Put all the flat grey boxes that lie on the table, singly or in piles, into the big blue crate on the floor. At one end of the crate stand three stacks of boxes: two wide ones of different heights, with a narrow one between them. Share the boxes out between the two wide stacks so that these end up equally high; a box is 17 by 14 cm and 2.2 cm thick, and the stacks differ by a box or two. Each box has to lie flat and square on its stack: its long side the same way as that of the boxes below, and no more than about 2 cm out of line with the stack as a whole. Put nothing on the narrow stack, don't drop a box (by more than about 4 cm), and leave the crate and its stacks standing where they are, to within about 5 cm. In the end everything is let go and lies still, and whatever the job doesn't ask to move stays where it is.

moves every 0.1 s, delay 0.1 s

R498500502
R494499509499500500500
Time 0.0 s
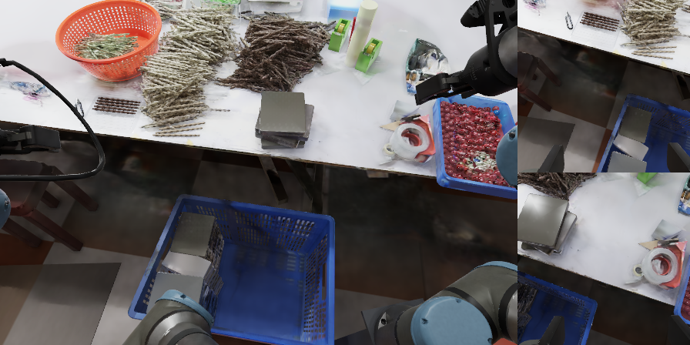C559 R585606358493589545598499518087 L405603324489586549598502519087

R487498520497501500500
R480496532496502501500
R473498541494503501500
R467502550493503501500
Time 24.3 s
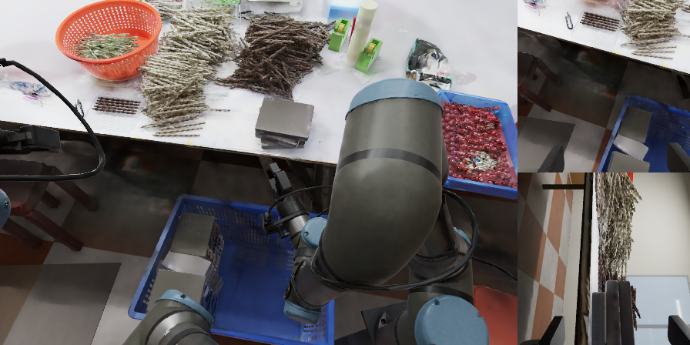C559 R509699377462499592500400499087 L405603324489586549598502519087

hold
hold
hold
hold
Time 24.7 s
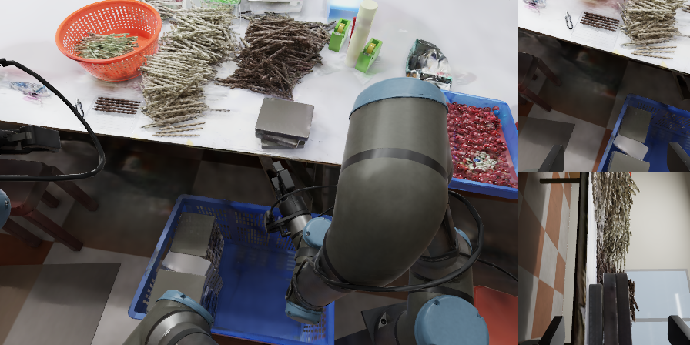C559 R510698377464499593501400499087 L405603324489586549598502519087

L500500502
L501501509499501499500
L502503520497503497500
L504505532495505495500
L508509544494506494500
L514514555493506494500
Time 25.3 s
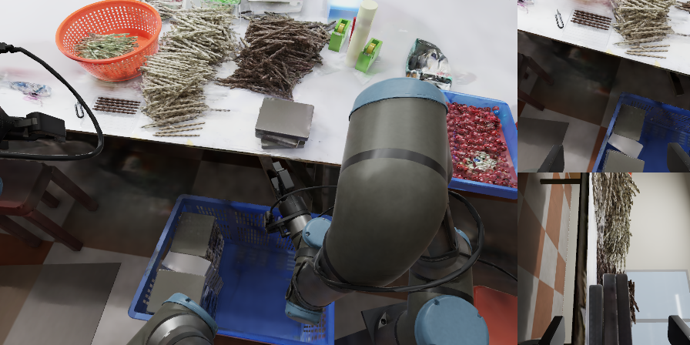C559 R510698377463499593500400499087 L406605332495589546599498515087

L523521566491507495500
L534530575490508495500
L547540582489509496500
L562551585488509497500
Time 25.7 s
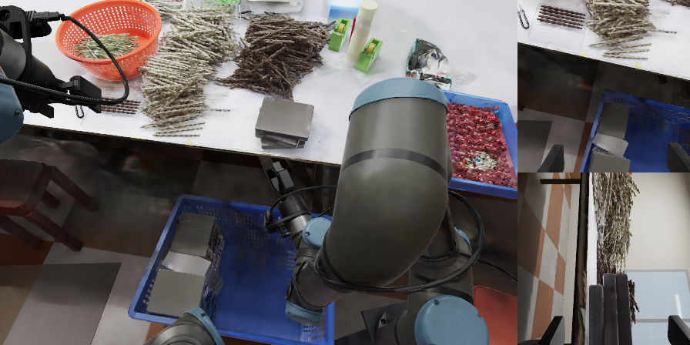C559 R510698377463499593500400499087 L415613356505593536600492506087

L578561584487510499500
L593571579487510500500
L606579569488510502500
L614584556489509503500
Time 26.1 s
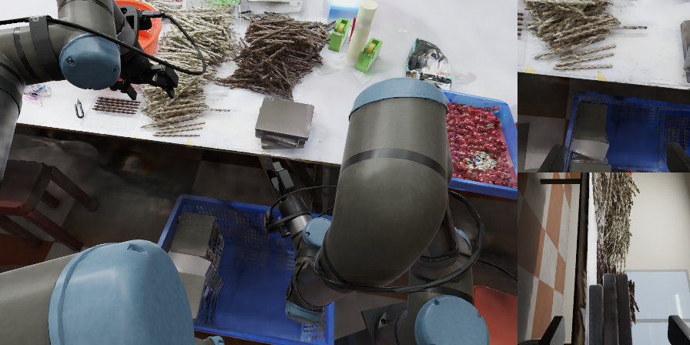C559 R510698377463499593500400499087 L443636386510598519599491495087

L619587541490509505500
L616586527491508505500
L610584514493508506500
L597575504494507505500
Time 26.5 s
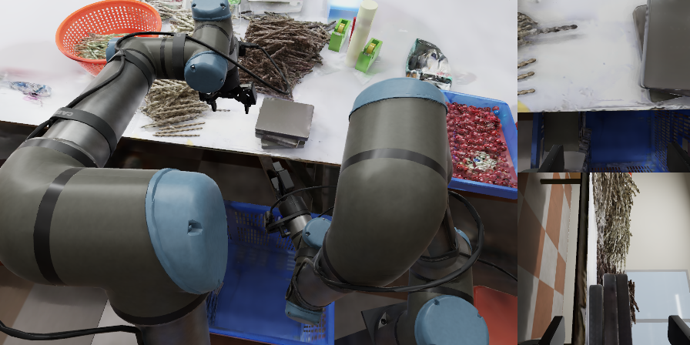C559 R510698377463499593500400499087 L485667401506600506599495485087

L581564496496506505500
L561549494497504504500
L537531494498503503500
L516513498
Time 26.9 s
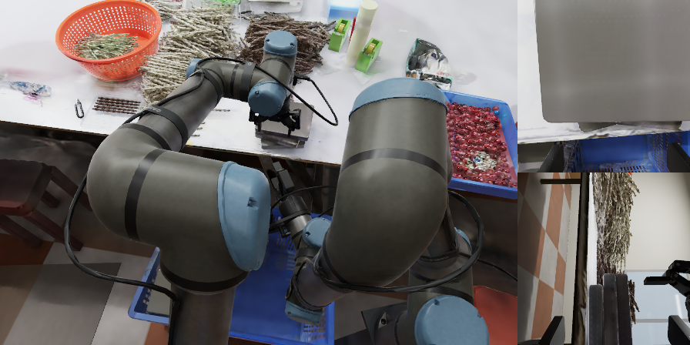C559 R510698377463499593500400499087 L513689400501600500598499478087

L504503499
hold
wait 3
L502506500
L505511499
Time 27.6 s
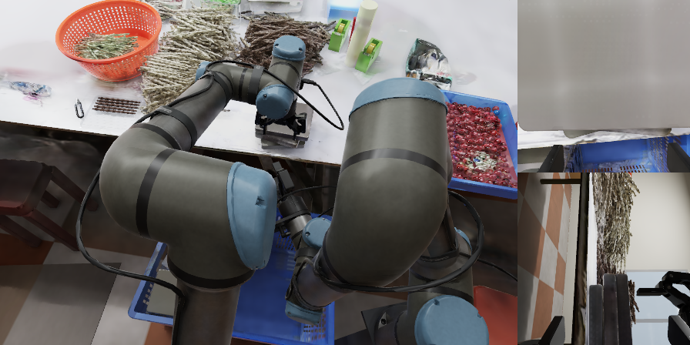C559 R510698377463499593500400499087 L516691400500600499597500477087

L507514499
L507512502
L506510507
L506506507500496500500
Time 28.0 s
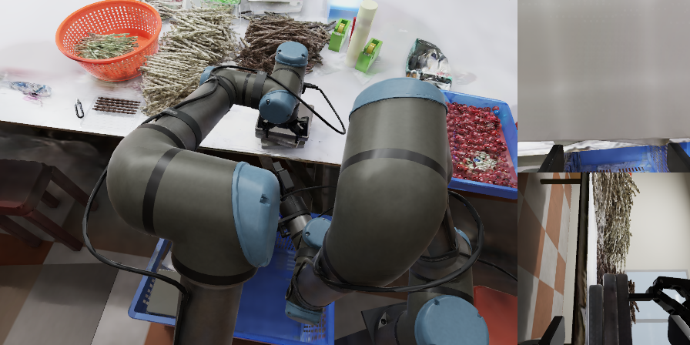C559 R510698377463499593500400499087 L518695400500600499597500477087

L507502503500492500500
L510500500500485500500
L514500501500482500500
L516501503500479500500
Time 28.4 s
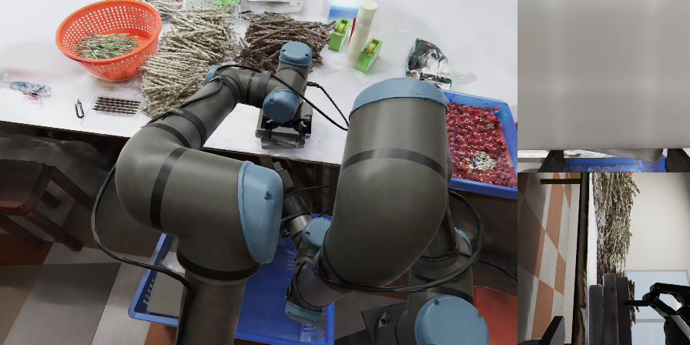C559 R510698377463499593500400499087 L521696402500600500599500489087

L516500504500479500500
L515500505500478500500
L515500505500478500500
L515500506500478500500
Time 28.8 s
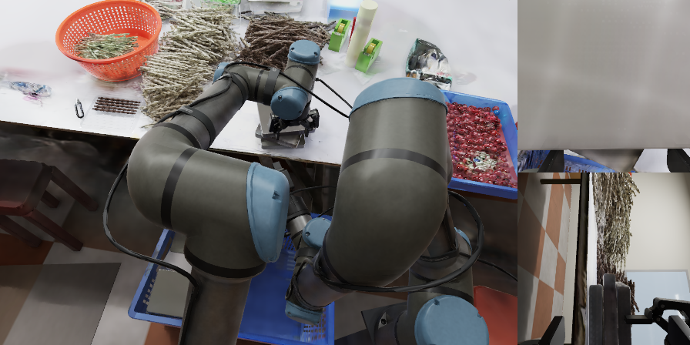C559 R510698377463499593500400499087 L526696403500600500599501517087

L514500507500478499500
L513500508500478499500
L513501509500478500500
L513500510500479500500
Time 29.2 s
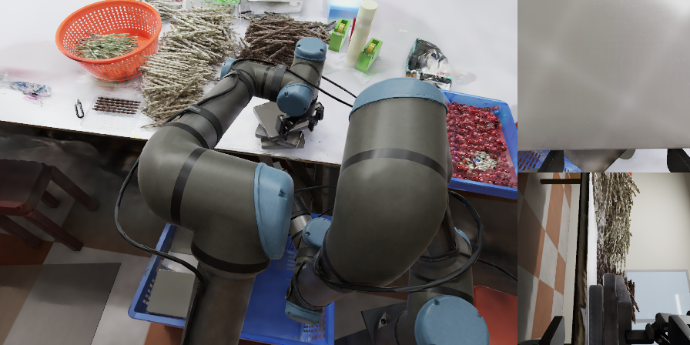C559 R510698377463499593500400499087 L531696406500600500590500543087

L512500511500479500500
L510500511500478500500
L510501512500478500500
L509501513500478500500
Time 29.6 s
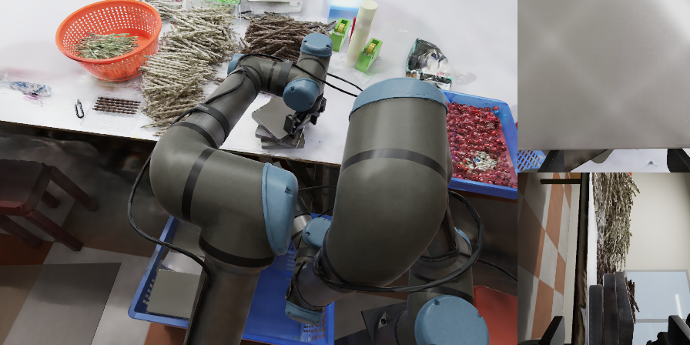C559 R510698377463499593500400499087 L535696410500600500575500566087

L508500513500479500500
L507500513500478500500
L506500514500478500500
L505500515500478500500
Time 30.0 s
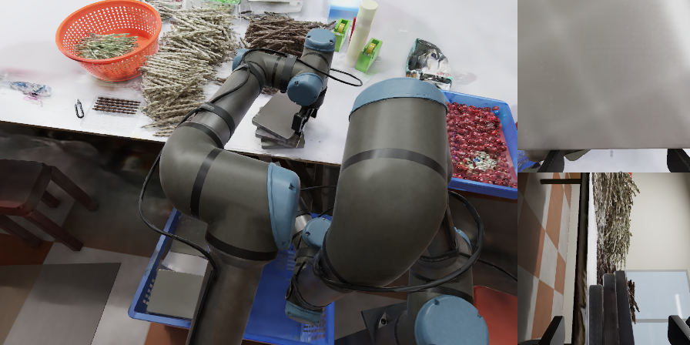C559 R510698377463499593500400499087 L538696415500600500554500584087

L504500515500479500500
L507503506500487500500
L509505498500494500500
L510506492
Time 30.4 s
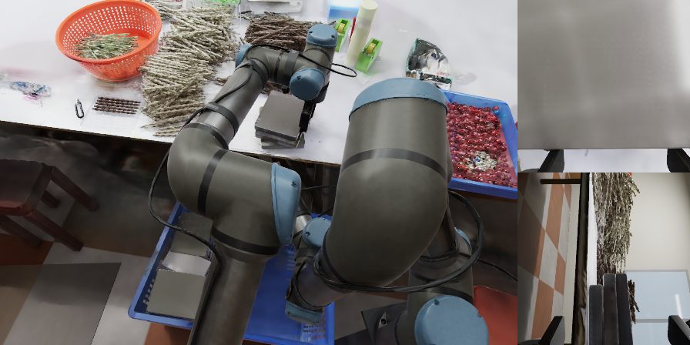C559 R510698377463499593500400499087 L540697419500600500534500594087

L506509494
L502512498
L496511502
L492509503
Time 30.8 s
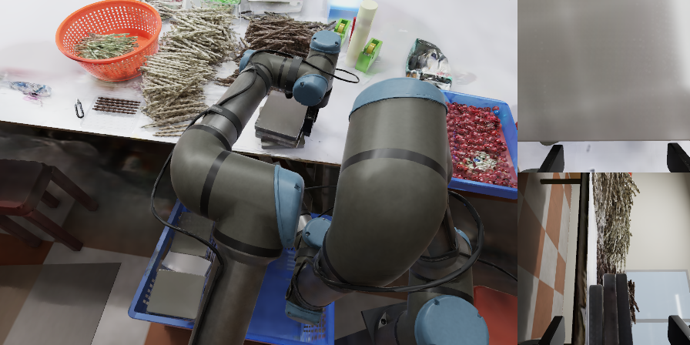C559 R510698377463499593500400499087 L542700417500600500534500594087

L492505503
L496503505500494500500
L499500508500489500500
L499500510500486500500
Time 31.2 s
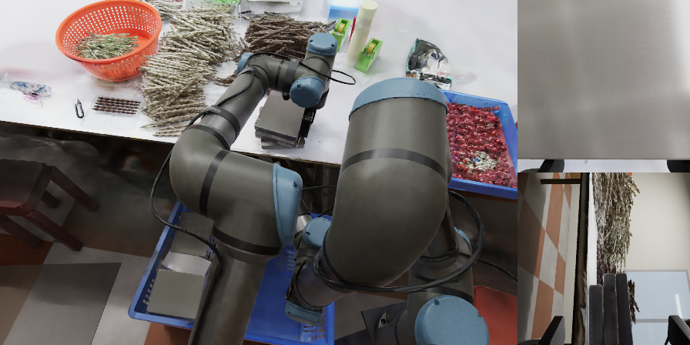C559 R510698377463499593500400499087 L540702419500600500531500595087

L498501510500488500500
L498501509500489500500
L498500508500490500500
L498500507500491499500
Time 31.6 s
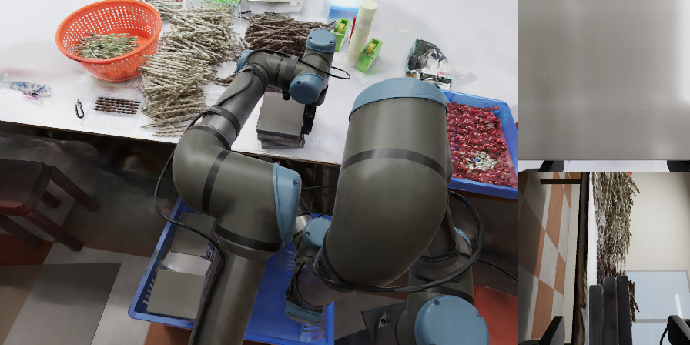C559 R510698377463499593500400499087 L540702422500600500516500599087

L498500505500494499500
L498501504500494500500
L498500504500494500500
L498500505500493500500
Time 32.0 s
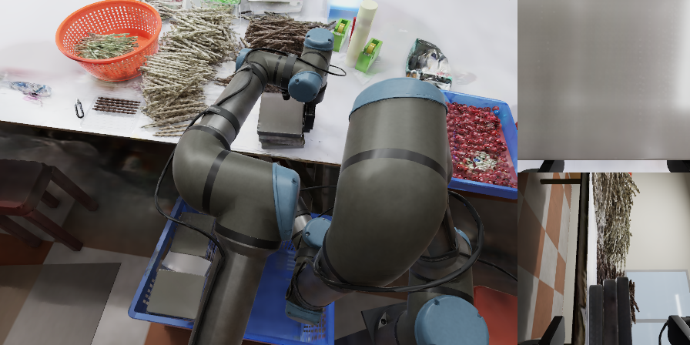C559 R510698377463499593500400499087 L540702424500600500507500600087

L499500505500494500500
L498500505500495500500
L498501504500496500500
L498500503500496500500
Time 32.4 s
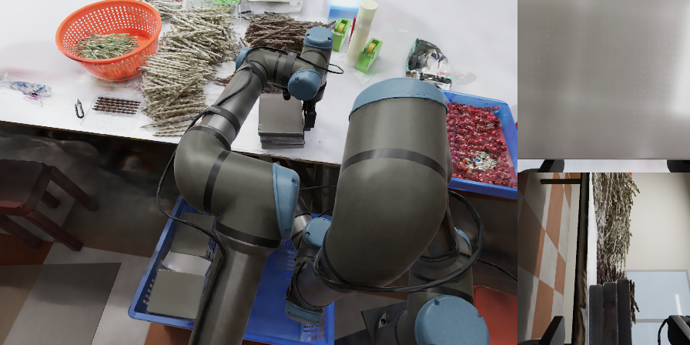C559 R510698377463499593500400499087 L539702425500600500500500600087

L499500503500496500500
L498500502
L499501501500499501500
L500501499500500502500
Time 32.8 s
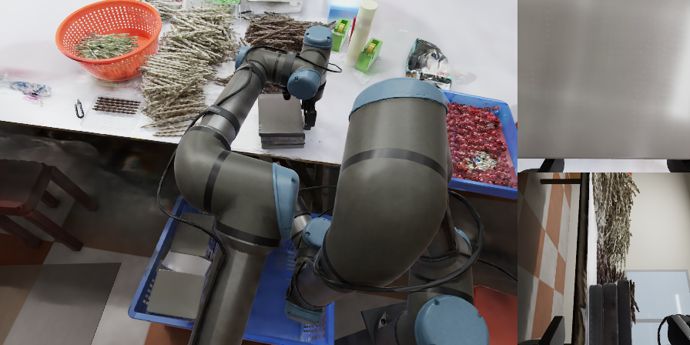C559 R510698377463499593500400499087 L539702426500600500496500600087

L501501499500500504500
L503501498500500504500
L502501499500500504500
L502501498499500503500
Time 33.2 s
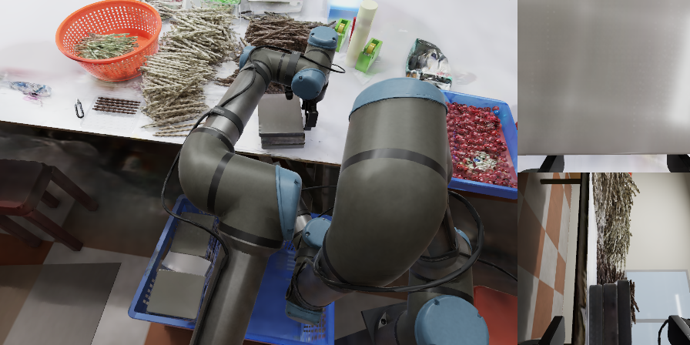C559 R510698377463499593500400499087 L539702426496600500496500600087

L502501499499500503500
L502501499500500503500
L502501499
hold
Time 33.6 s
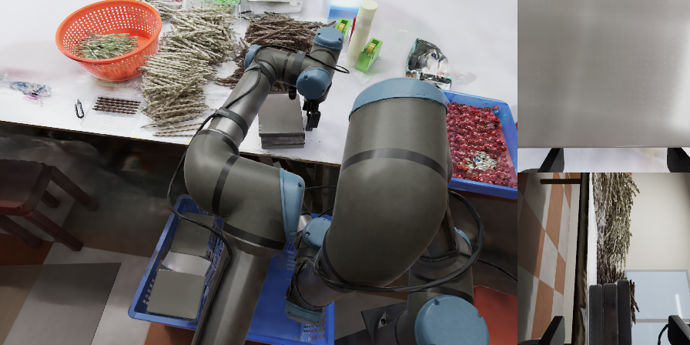C559 R510698377463499593500400499087 L540702425492600500496500600087

hold
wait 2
L500506500
L500512499
L496514499
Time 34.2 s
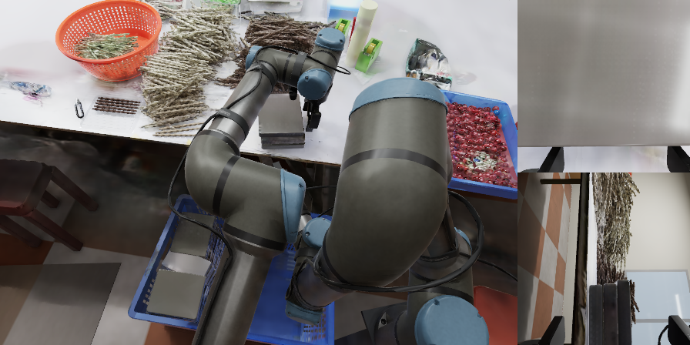C559 R510698377463499593500400499087 L540703425491600500496500600087

L493513499
L489507503500495500500
L488501508500489500500
L487498510500484500500
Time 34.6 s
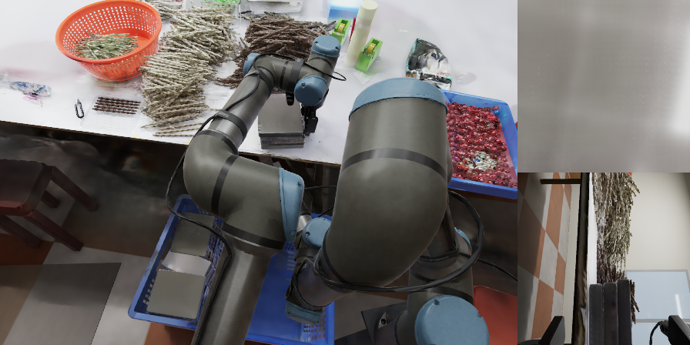C559 R510698377463499593500400499087 L538707425491600499493500600087

L487499511500483500500
L486500510500483500500
L486500510500483500500
L485500508500483500500
